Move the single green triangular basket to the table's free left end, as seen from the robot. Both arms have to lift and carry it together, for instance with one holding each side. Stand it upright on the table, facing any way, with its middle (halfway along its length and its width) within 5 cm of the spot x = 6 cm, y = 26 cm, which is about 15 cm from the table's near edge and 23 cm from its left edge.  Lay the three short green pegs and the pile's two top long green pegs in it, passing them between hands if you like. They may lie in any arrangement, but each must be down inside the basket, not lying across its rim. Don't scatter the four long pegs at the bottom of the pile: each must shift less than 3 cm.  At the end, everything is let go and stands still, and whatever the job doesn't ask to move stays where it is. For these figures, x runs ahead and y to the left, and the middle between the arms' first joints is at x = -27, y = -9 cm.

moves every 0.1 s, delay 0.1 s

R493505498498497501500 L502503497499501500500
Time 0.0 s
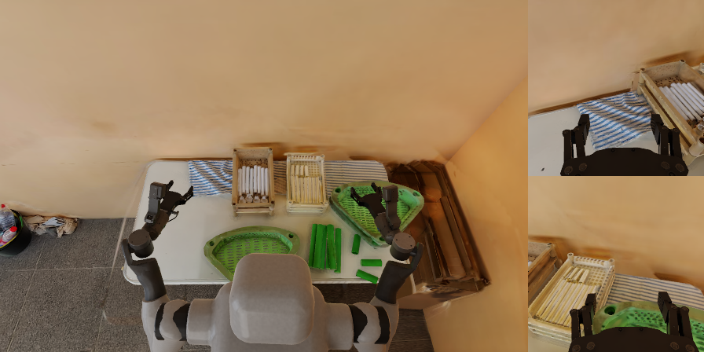C558 R590746392477525594597498524073e587772266 L427749395528526592596501471073e426774267

R487509497495494502500 L503507495497501500500
R476517494491489502500 L505512491495502500500
R469522492489486502500 L508515489493503500500
R463525491487483502484 L510520485491504500500
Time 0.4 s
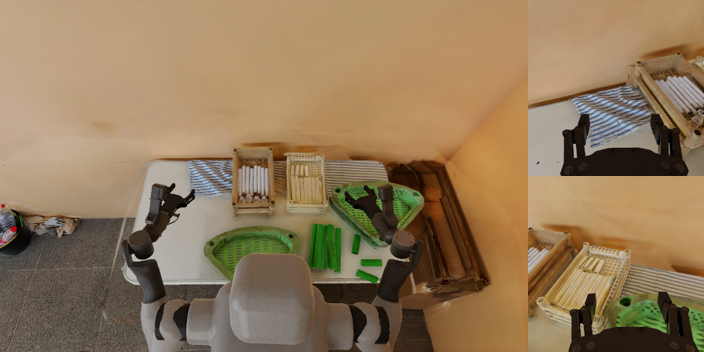C558 R581752389463535586593505538073e593770267 L429753391531532590595498468073e425773264

R461526491485481501484 L511522482490505500500
R461526491485481499489 L513526479489506500500
R461525491486481498500 L514528478488506501500
R460525490487480497500 L515528477488506502500
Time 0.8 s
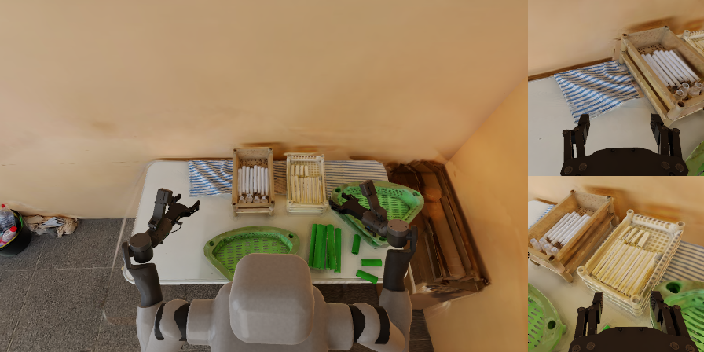C558 R565763385442551564579515559057e603764273 L434763383537545581592493462073e421770260

R461525490487480496500e528476528 L516527477488507502500
R461525490488480495500e525475533 L515527477488507503500
R463525490489480493500 L515527477488507503500e479486490
R462523489490479493500 L515526477488507503500e478485492
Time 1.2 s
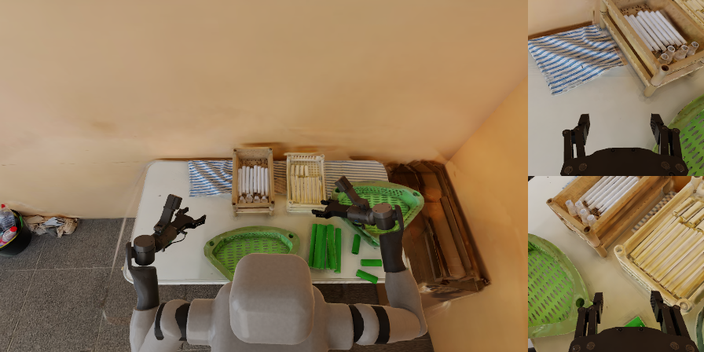C558 R550772381432562539563522575057e612756283 L439773375542557571589490456073e416767256

R462523490490479492500 L514527476488508505500
R463522491492479490500 L515525476489508505500
R462521491493479490500e494474550 L515524477489507505500
R462520491494479490500e488473551 L514522479490507505500
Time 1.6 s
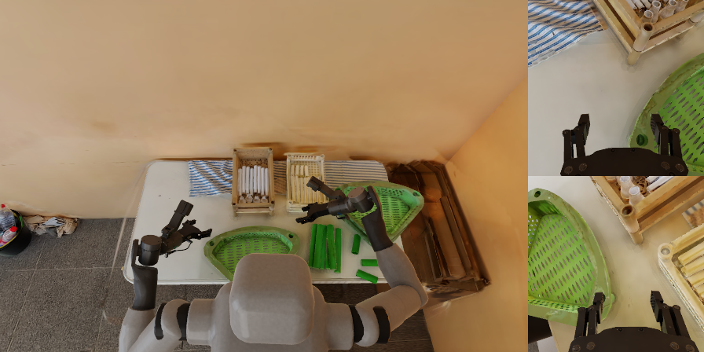C558 R534781377433573509541527587057e612748302 L445783366544570556585487449073e408762254

R465522492495479488500 L513519481491507505500
R466519492496480489500 L511515484493505504500
R469516493498483490500 L509511487495504503500
R478512495499488493500e481481528 L506508491496503502500e489491503
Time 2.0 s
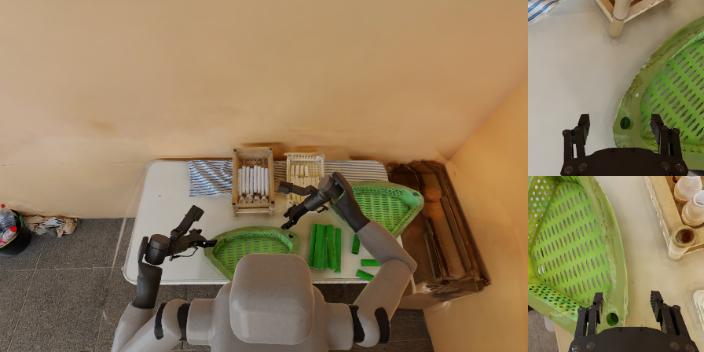C558 R520789373445582485519529594057e604740320 L449790359543579544582486444073e404758255

R485508496499491495500e488480521 L504506493497503502500e487490503
R497505501500496497500 L501504495498502502500
L501503497
L501502499
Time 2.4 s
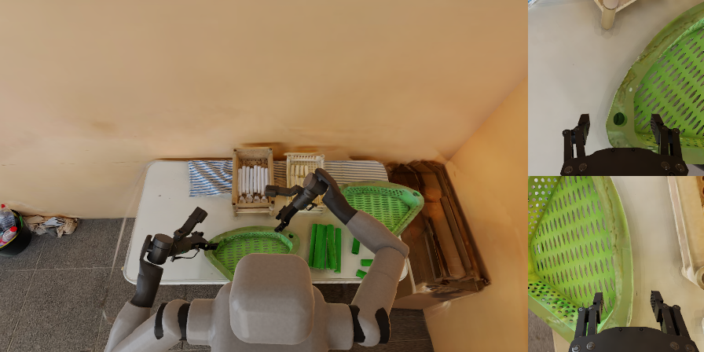C558 R514792372452585479510530595057e599735327 L450792357543581540580486442073e400756256

hold
hold
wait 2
R497507496500499500500 L502508499502500502500
R495513493 L505515499503499505500
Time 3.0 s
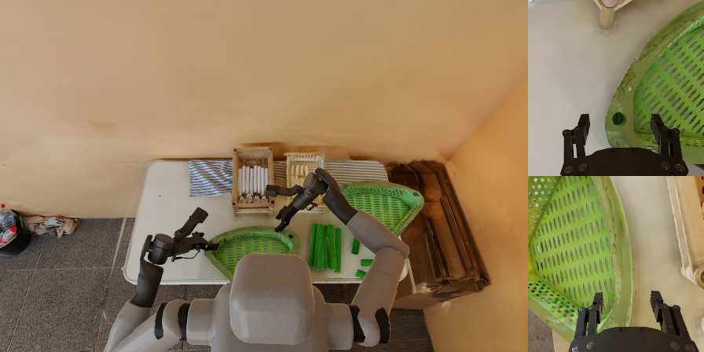C558 R514793372452585479510529595057e599736327 L450793358541581542581489442073e401756256

R493522489500498499500 L509523497502500503500
R493526488e499502500 L510526498501501501500
R494521490e501498501 L505524498
R499514495 L505516498
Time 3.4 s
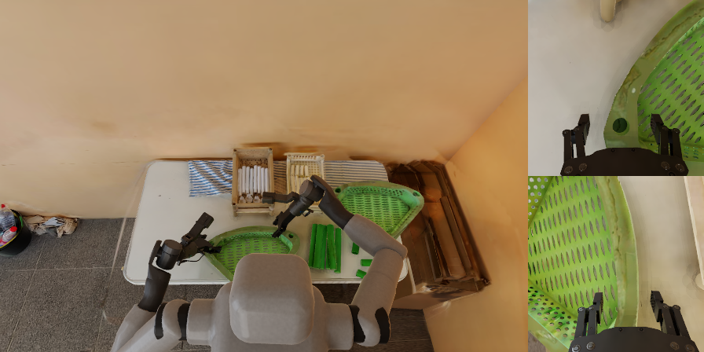C558 R512801368452585478509529595057e598737327 L452801357538582544581493442073e403757253

R499506499500500500460 L502508499500499500460
R499502498500500501460 L501503499500499500460e497497499
R499501498500500500465 L501501499500500500460e496496500
R499500499500500500484 L500501499500501500468
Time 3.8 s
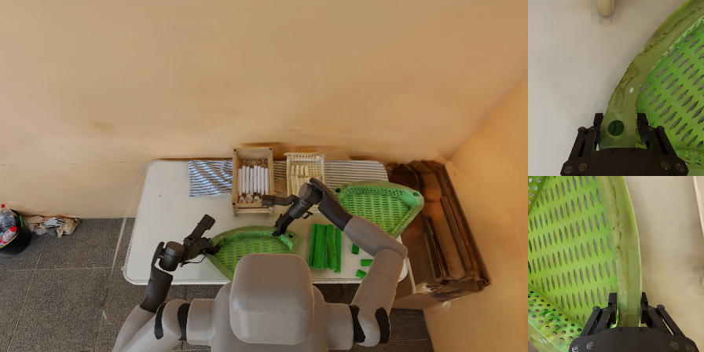C558 R512803368452585479509529595024e598737326 L453804357538582544582493443040e404757253

R500500500500500500486 L500501499500500500470
R500500500500500500486 L500501499500500500470
R499500500500500500486 L500501499500500500470
R497491502 L498492501
R496483505 L496483504
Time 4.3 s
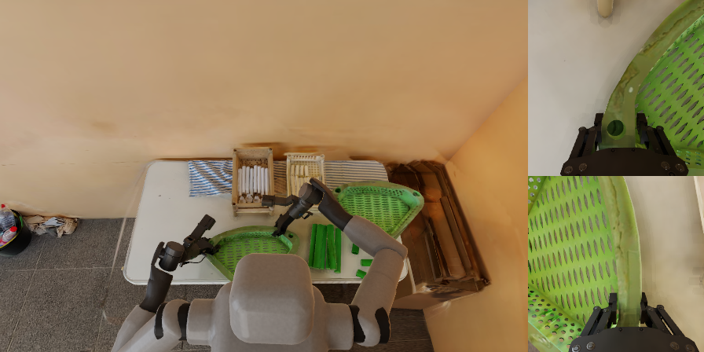C558 R512803368452585478509529595023e598737327 L453804357538582544581493442039e403757253

R495480508e499482511 L495481507
R496483507e499481510 L496483507
R499490504 L499491504
R499496502 L500496502e495497503
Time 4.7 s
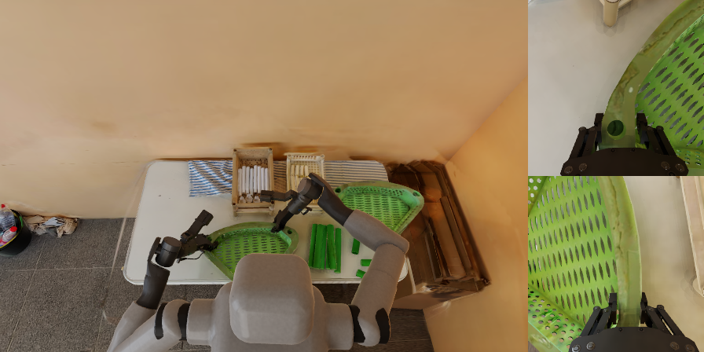C558 R510797370452585479509529595023e598732329 L452797359538582544581493442039e401757256

Le496497501
hold
hold
hold
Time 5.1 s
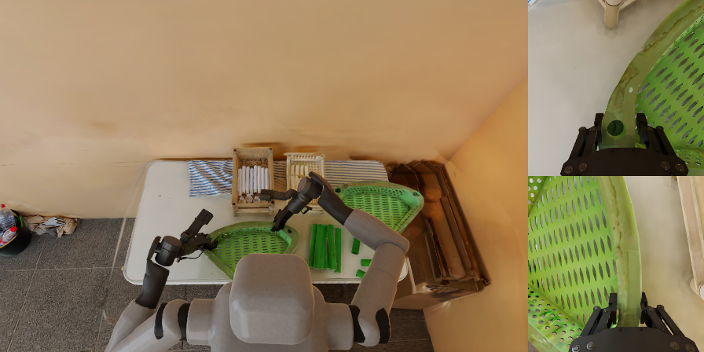C558 R510796370452585479509529595023e598732330 L452797359538582544581493442039e400755257

R496498499499502500490 L495498505500503500490
R492496499499505500490 L490497510500506500490
R484495501501508500490 L481495518500508500490
R478494500501510500490 L475494522500510500490
R467494500501512501490 L466494526500512500490
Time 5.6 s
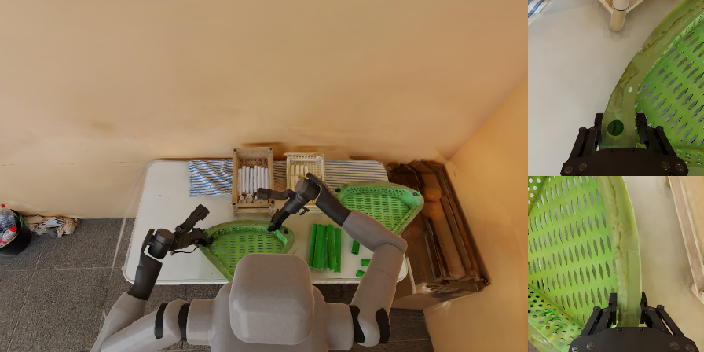C558 R504795370451586484520529594024e595735330 L445796366543581539574493433039e392748265

R460494500500513501490e478521500 L459494528500512501490e471460533
R453495500500512501490e476503510 L454495526499511500490e477463531
R449495500500510501490 L451496525499511500490
R446497501501509500490 L449498523500510500490
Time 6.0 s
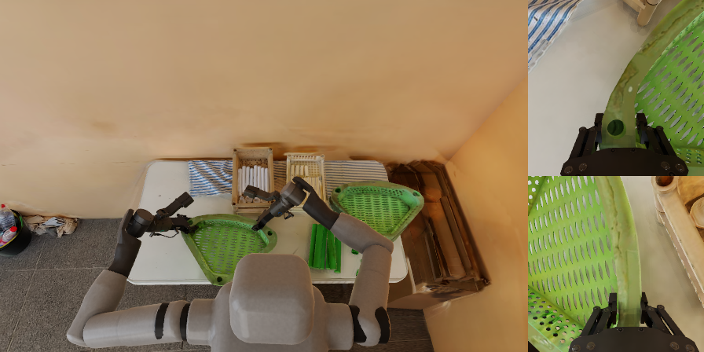C558 R489793370448585491535530589024e588739331 L430794375548582532563493422039e384737276

R445497502501508500490 L449497523500508500490
R445500501501508500490 L450500521500508500490
R444503502501508501490 L450502522500508499490
R448509501500507501490 L455508520500506499490e505490540
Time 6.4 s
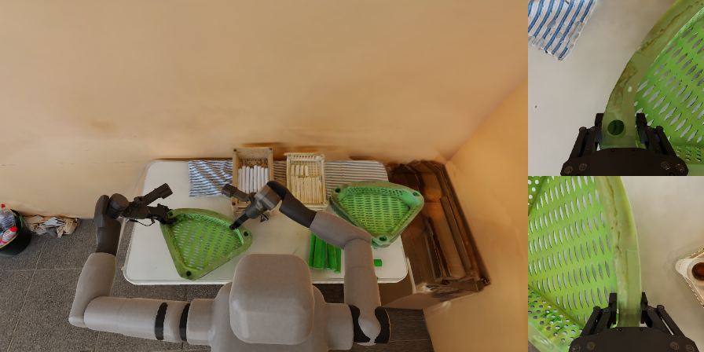C558 R464794371449586500547528584024e570740336 L406795384552582523549493413039e383732290

R452513501499507501490e460500501 L459512519500504499490e503475542
R463517499499505502490e472493503 L469515512500503500490
R473518501500503501490 L478516510500503500490
R486515500 L491515507
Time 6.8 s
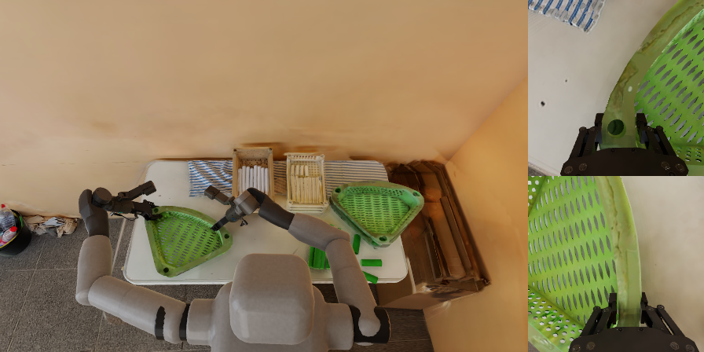C558 R451800372448586503552529580024e557741336 L393800389553582521545494411039e385728302

R491511500 L496510504
R496506499500500501523e499493504 L500505502500500499520
R497502499500500501523e501493504 L502501502500500499520
R500500500501500500518 L503501501500500500517
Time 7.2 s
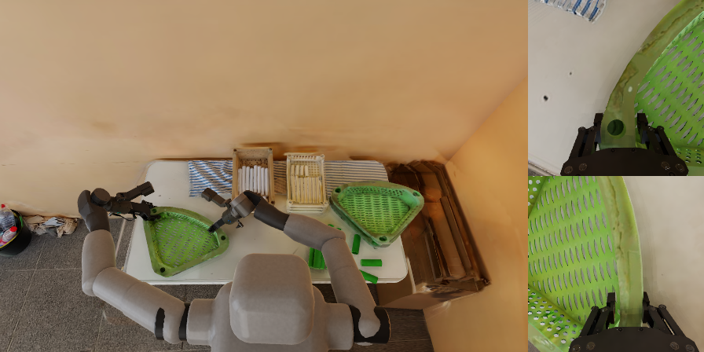C558 R448803372448585503553530579035e554740336 L391804390554582520544493410047e387727307

hold
hold
hold
hold
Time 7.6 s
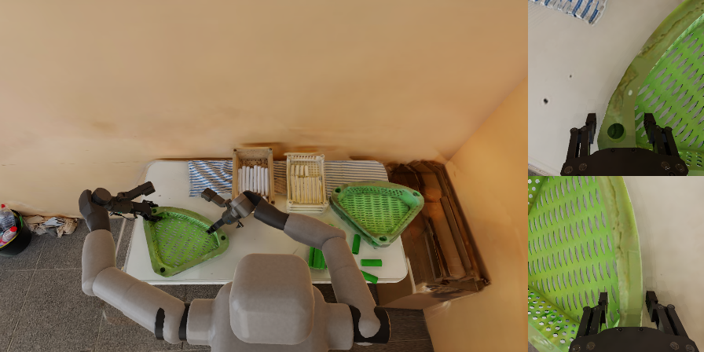C558 R448803372448585503553529580046e555739337 L392804390554582520544493410057e387726307

R503490502 L501491499
R506480505 L502481499
R522468507501504499500e524487508 L511467498498497500500
R536462507501507498500e537487508 L521457499497493499500
R552468505502510497493 L538459496496489499491
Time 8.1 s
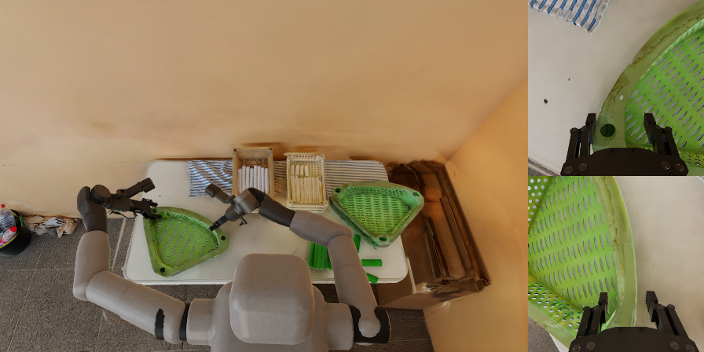C558 R454795373449586505557529577046e561737338 L394795389553582520548490413057e384723302

R560475499502512497493 L551465492493486499491
R564486493501513498495 L560478486491486498494
R564491491501513498500e560491486 L563485487492484497500
R566497489500514497500e558489481 L564492486492484496500
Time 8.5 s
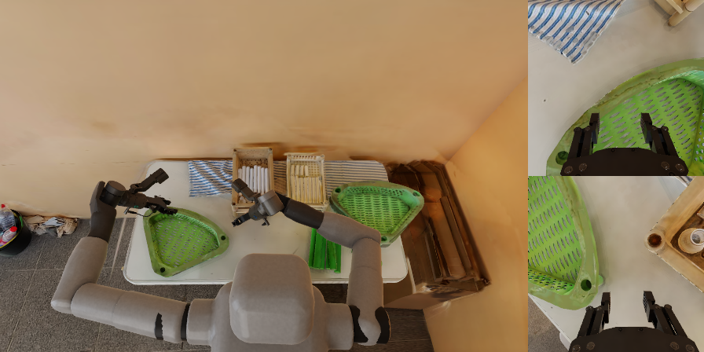C558 R482786372455588516574526563039e586735333 L418782386550583524569478431049e379716292

R568500490501514495500 L563494486492484495500
R566503488500514495500 L563496486492484495500
R566504488500515496500 L563497486492484495500
R566504489500515496500 L567497486492484493500
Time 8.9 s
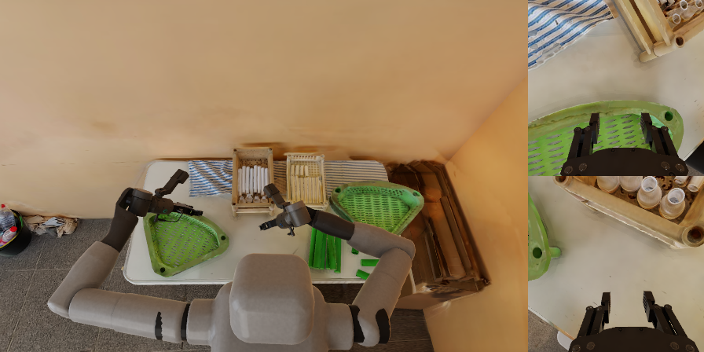C558 R507787369465590525586521547039e605732324 L439780382550582527581467451049e379717290

R567504488499515495500 L570497485492482492500
R566505488499515494500 L573498485493481492500
R567506489500515494500 L575499483493481491500
R567508489499515493500 L575500481493483490500
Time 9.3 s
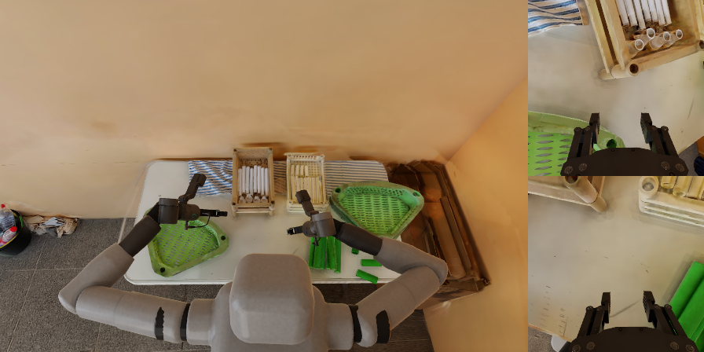C558 R535789364478593530595514527039e621726308 L464779378550580534587455478049e381723293

R567509489499515493500 L570499483495484490500
R561508490499514493500 L562498486497486491500
R556508491499513493500 L556499486497488492500
R540506493499509495500 L541499491498492494500
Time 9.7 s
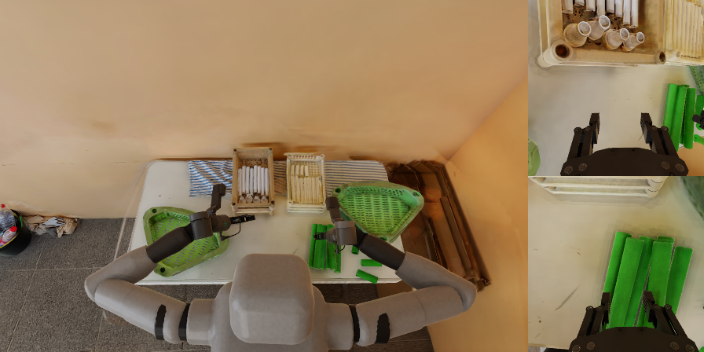C558 R562792360494595532600504506039e630719292 L489779373550576541583444502049e389735301

R527505495499506496500 L530499492499495495500e520527507
R511503497499503498500 L514500497500497498500e512517501
R504502499 L507499497
L501498501
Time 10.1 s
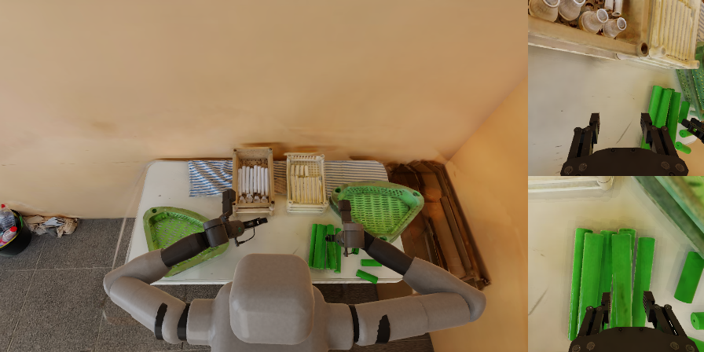C558 R571793358501595531600500498039e632716287 L499779370551574543580440509049e395744305

L501498501
L501499501
L501498501
L501498501
L501498501
L501499501
L501499501
L501499501
L501499501
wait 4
R498507500
R497514501
R497521499
R498525497
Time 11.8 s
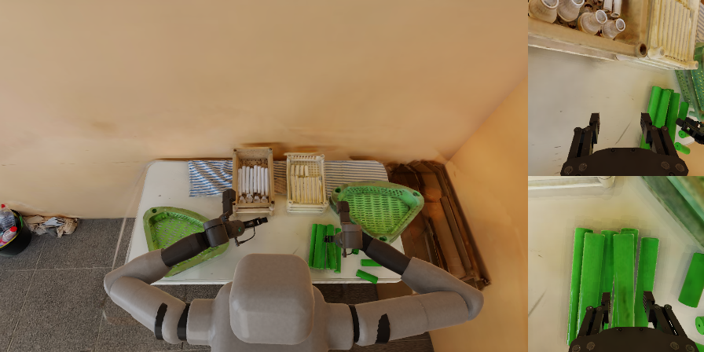C558 R570797358501595531600500498039e631718288 L499779370551574544580440509049e395744305

R499520495
R500514496
R500506499500501500469
R500502499500501500469
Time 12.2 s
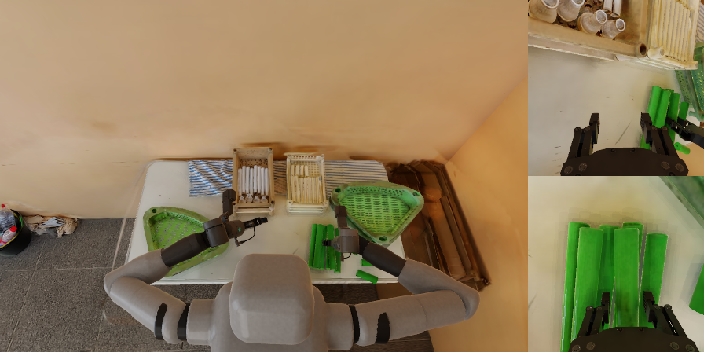C558 R570804357501595531600500498033e631720289 L499779370551574544580440509049e395744305

R500500500500500500481
R500500500500500500482
R500500500500500500482
R500500500500500500482
R498490501500500503490
R495479502500500506490
R482465506502499512490
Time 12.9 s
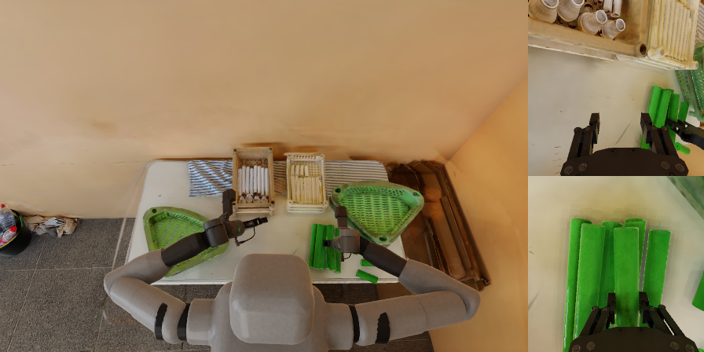C558 R569801357497595530600504498027e631718288 L499779370551574544580440509049e395744305

R469459506502498518490 L500499500
R453467504502497520490
R442477503502496520490
R433486499501495519490
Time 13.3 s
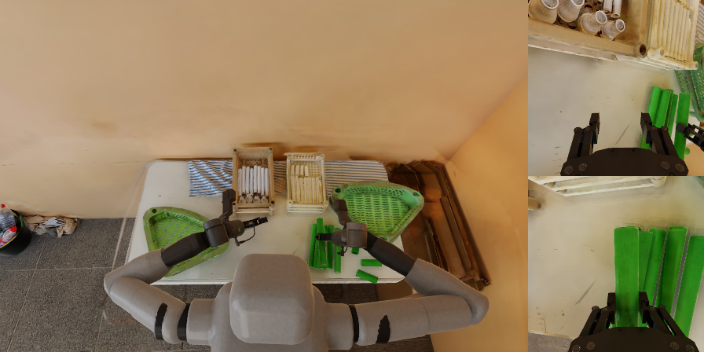C558 R554790358473591531596528502027e632716287 L499779370551574544580440509049e395744305

R434490499500495516490
R432493498499495513490 L501499500
R433495499500496511490e476540530
R438496498500496510490e474540526
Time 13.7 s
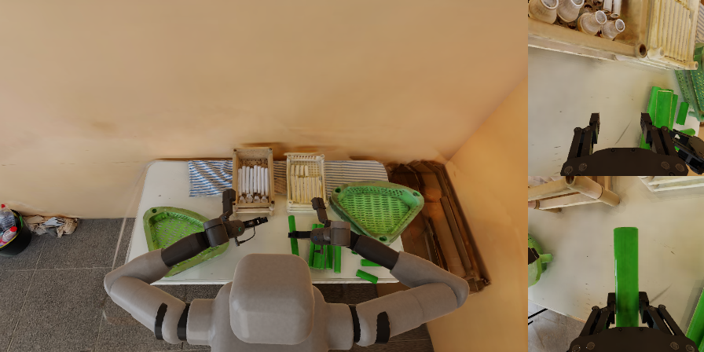C558 R526786358452583529587548509027e627725297 L499779370551574544580440509049e395744305

R444496500499496509490
R461497502500497505490
R474499501500499503490
R489499502e491511503 Le502504497
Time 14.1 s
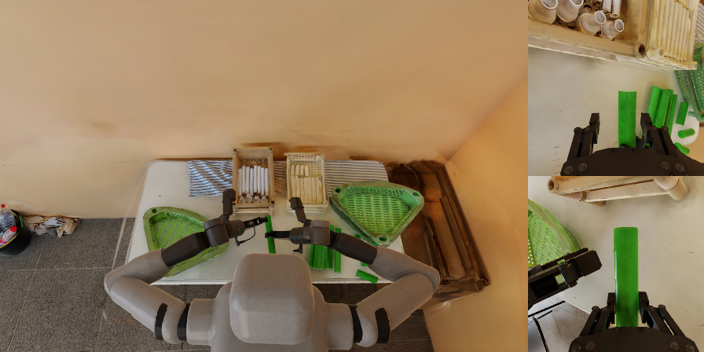C558 R505785358442577525581557513027e617737306 L499779370551574544580440509049e396745305

R497499501e496507499 Le502504497
hold
hold
hold
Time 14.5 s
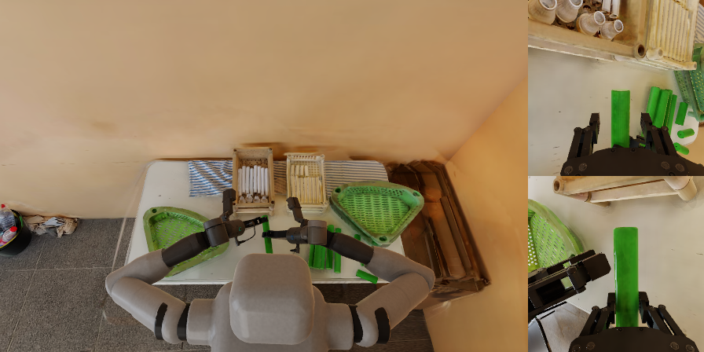C558 R504785358442577526581557513027e616739307 L500779370551574544580440509049e397746305

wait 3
L507507502
L514514505500501500500
L515516502
L511514501
L506508500500500500460
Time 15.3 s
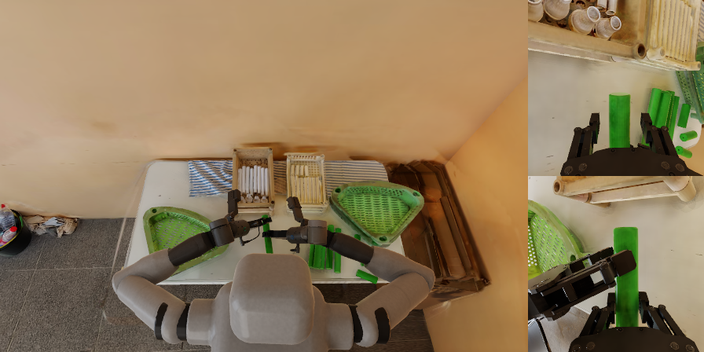C558 R504785358442577526581557513027e616739307 L504783372551574544580440508049e400748306

L502504498500500500460
L500501499500500500472
L501501499500501499483
L501501499500501499483
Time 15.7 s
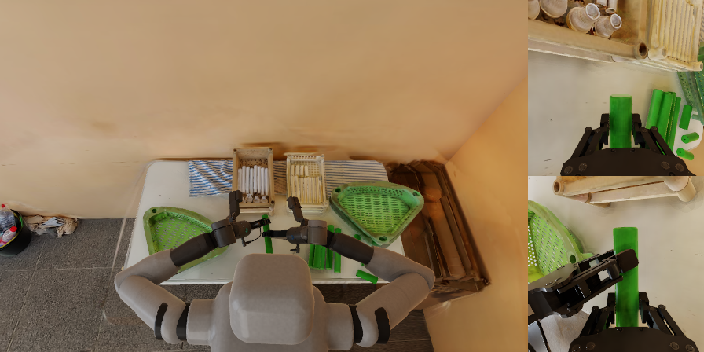C558 R504785358442577526581557513027e616739307 L505784372551574544580440508026e400749306

L500501498499500500483
R499500500500500500518
R499499500500500500518
R500500501500500500515
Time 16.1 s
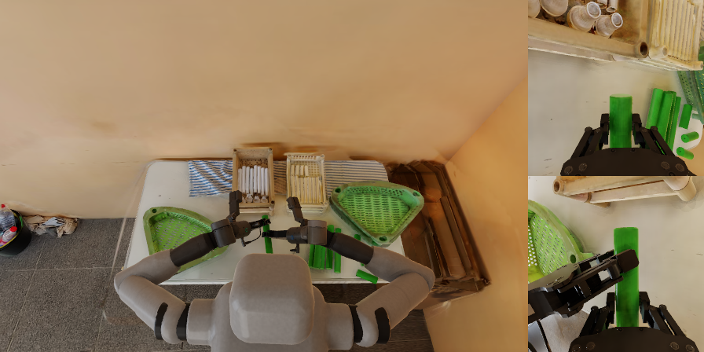C558 R504785358442577525581557512035e616739307 L505784372551574544580440508027e400749306

hold
hold
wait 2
R505496501 L490501501
R508491501 L479502501
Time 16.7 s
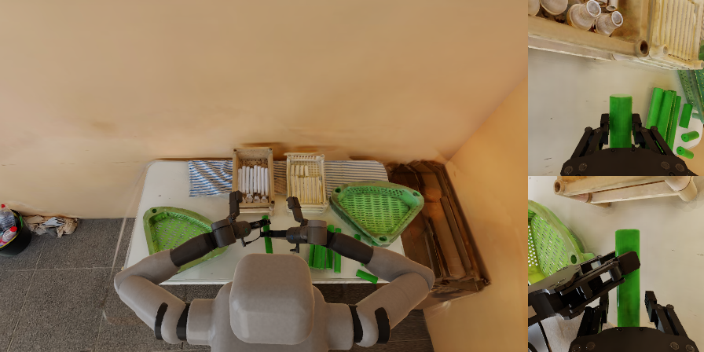C558 R504785358441577525581557512043e616739307 L505784371552574543579440508027e399748305

R516487502501501499500e508497491 L456504503500498505490
R522486502501501498500e510495487 L442505502499498507490
R531491501500503496495 L432504504499497510490
R538494502500505494495 L427503505498496512490e475470473
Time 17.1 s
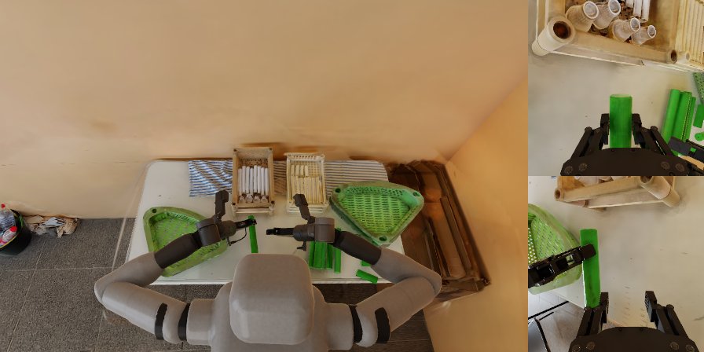C558 R511780359444578527582556511043e620736303 L487786372547577543583445509027e390740299

R543503501500506492500 L427503505498497513490e480471474
R543509501501507491500 L426505505498496513490
R543515499500508490500e511491479 L425507505497496512490
R542517499499508489500e508494482 L426508504497496512490
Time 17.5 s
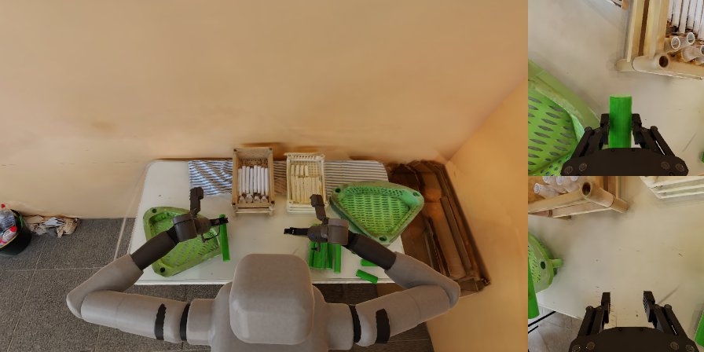C558 R529782359456584532589546504039e626730295 L459787373531585542591460514027e381727290

R542518499498508488500 L425510504497496512490
R541518499499508487500 L427511503497496512490
R537517499498508487500 L426512503497496512490
R532516497497507488500 L427512503497496511490
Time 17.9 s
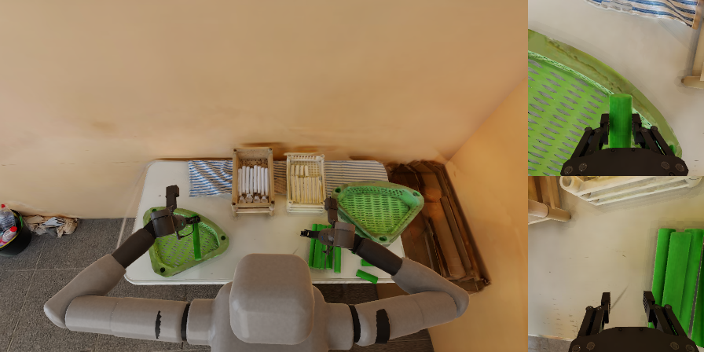C558 R546789360476591534595529492039e628727290 L430791375515591539595476519027e377715283

R525513499498505490500 L431512502496496510490
R520510499499504491500 L437512500496497509490
R513507500499503494500 L454509500497498507490
R508504500499501496500 L467507499498498505490
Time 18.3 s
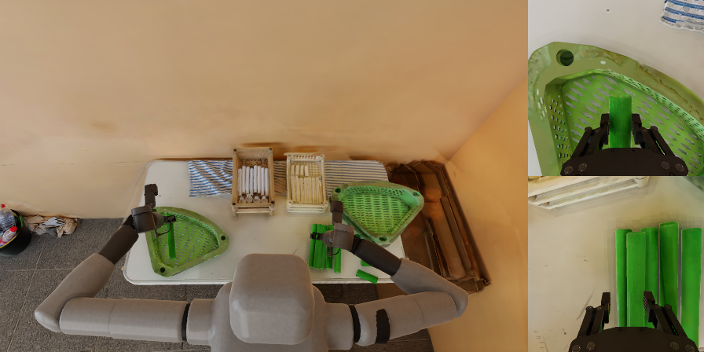C558 R556793359491594533598515484039e628728291 L405796377501593536597490523027e377711281

R504502500 L484504500
L493502499
Re501496502 L497501499
Re501496502 L498500499
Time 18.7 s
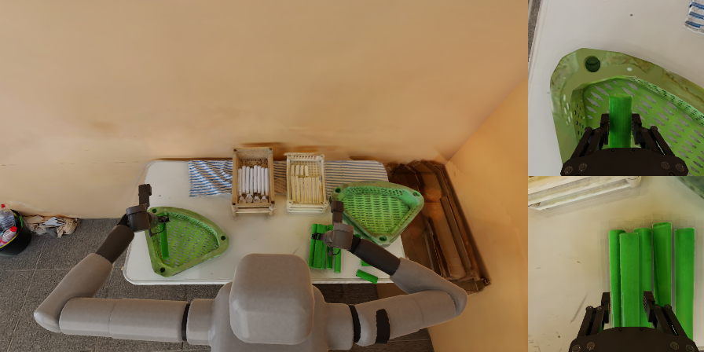C558 R557794359493594532598512484039e628728291 L399797377498594535597492524027e377710281

L498500499
L498501499
L498501499
L498500499
L498500499
L498501499
L498501499
L498500499
L498500499
R500507499500500498500 L496507498498497505490
R500515497499501495500 L493514497497495509490
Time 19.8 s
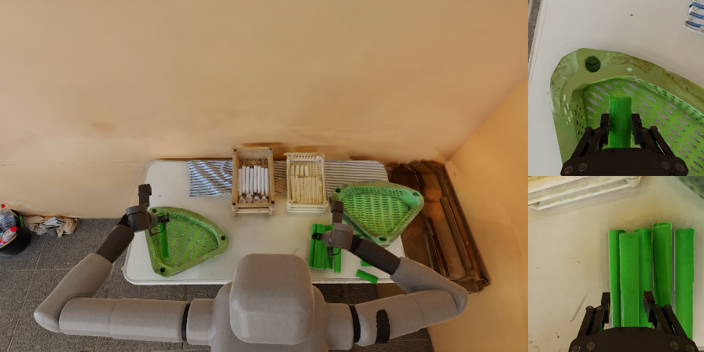C558 R558795359494594533598512484039e628728292 L398797377496594534597495526027e377711282

R499523494498500494500 L499523499498496508490
R498526493498500493500 L498529499498497507490
R500521493498500494500 L500525498498498503490
R498514495499499496500e496500510 L500518498
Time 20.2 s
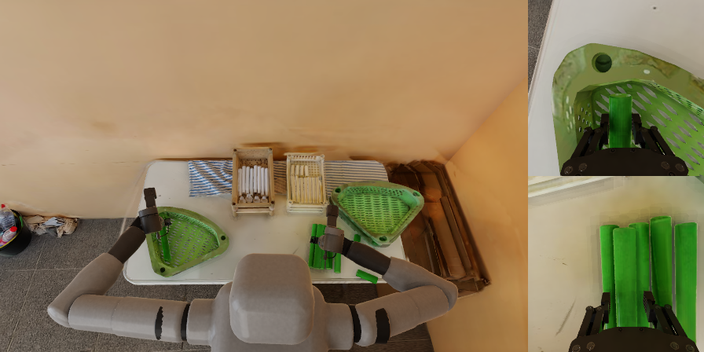C558 R557804357503595530599502483039e625732296 L397807376484594531595506531027e378720285

R501506499500500498469 L498509499500499501514
R500502500500500499469 L498504498499500501511
R501500500500500500481 L499501499499500500509
R500500500500500500482
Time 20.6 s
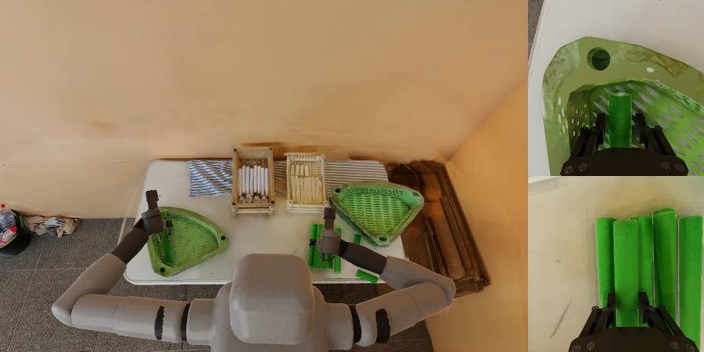C558 R557805356505595530599500483027e624732298 L397809376483594530595507531036e379722286

R500500500500500500482
R500500500500500500482
hold
R499495501500500501490 L500489501501500499500
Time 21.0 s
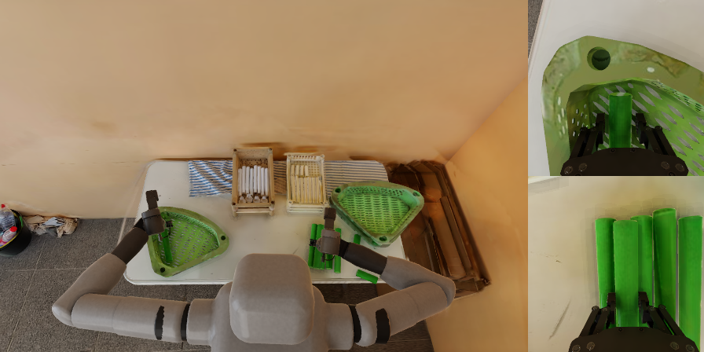C558 R558805356505595530599500483027e625732297 L397810376483594530595507531037e379721286

R498490502500500502490 L501479502501500497500
R495481504502499505490 L510462504503501495500
R492476503502498507490 L520452505504501492500
R487473503502497510490e509481494 L536454504505503491511
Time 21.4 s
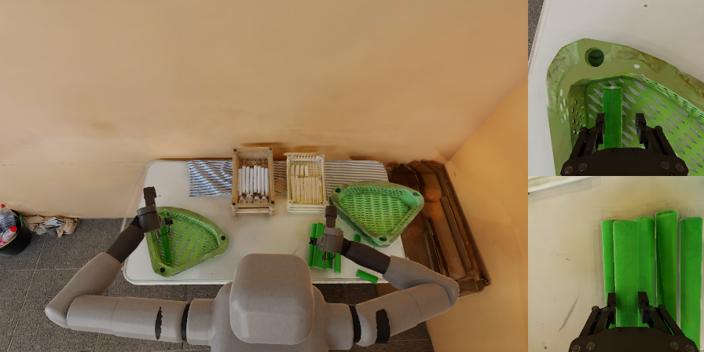C558 R556799357498595531598507483027e626728296 L403797376492594532595497531037e378716284

R481472504503497512490e508481494 L549460501505503491511
R477477503503496512490 L560472497505504491507
R471482501503495513490 L563480498505505491500
R467487500502494514490 L568488496504505490500
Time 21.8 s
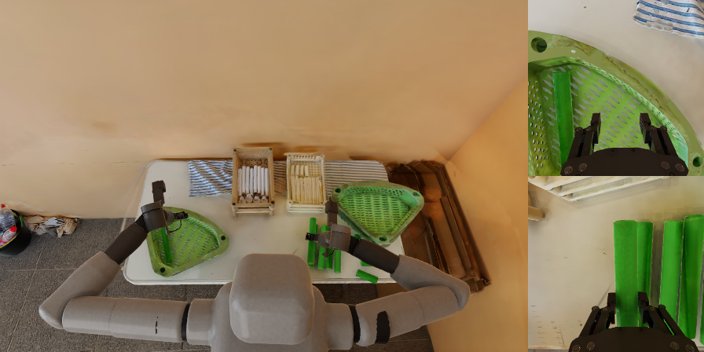C558 R545790358479592534596526489027e628724294 L425785376506592538595483526047e378715284

R463491498502493513490 L569489496504504490500e508533513
R461495498501493512490 L570491496503504489500e511538515
R458496499501492511490 L571493495503505488500
R458496500500492510490 L570493496503505488500
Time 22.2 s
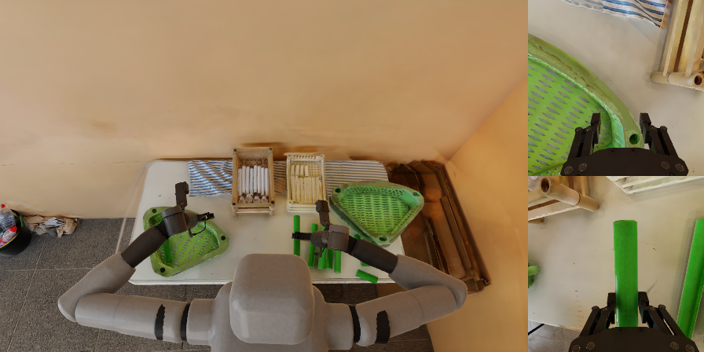C558 R529786358459585533590544500027e626727296 L453781374522588542592467520047e382728290

R457497499500492509490e483526515 L570494496503504487500
R460498499500493507490e481528514 L570495496503504487500
R462498499499494507490 L570495495503505487500
R469499501500495505490 L565495495502504488500
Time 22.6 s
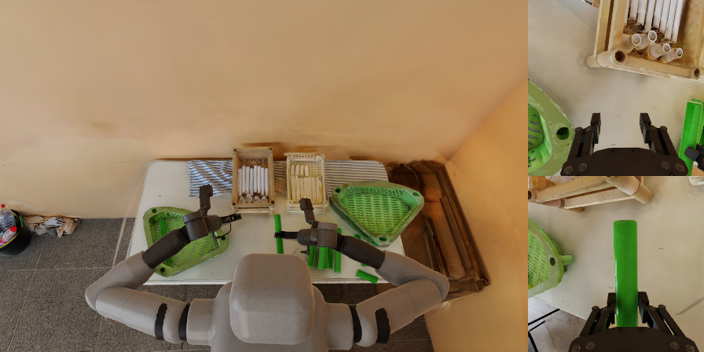C558 R512785358446579528584554509027e621735302 L480779373540581544586450513047e390741297

R475500501500496504490 L559496495502504489500
R483500499500497503490 L542498496501503492500
R488500500 L528500497500502495500
R494500500e493509501 L513500500
